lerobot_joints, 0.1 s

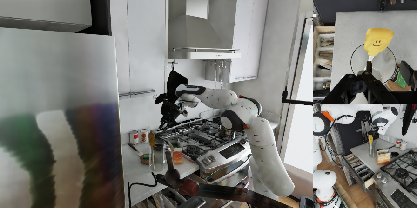R joints 45 18 -65 -94 63 93 72, 648 77 290, 17 70 -69, 98 -20 3, 49. Camera -157 953 782, 68 -69 -25, -71 -70 0
{"j1.pos": 45.4, "j2.pos": 18.0, "j3.pos": -64.6, "j4.pos": -94.4, "j5.pos": 63.0, "j6.pos": 92.7, "j7.pos": 72.3, "grip.pos": 56}

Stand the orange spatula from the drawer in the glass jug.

{"j1.pos": 45.4, "j2.pos": 16.7, "j3.pos": -65.3, "j4.pos": -93.6, "j5.pos": 60.6, "j6.pos": 90.9, "j7.pos": 74.8, "grip.pos": 100}
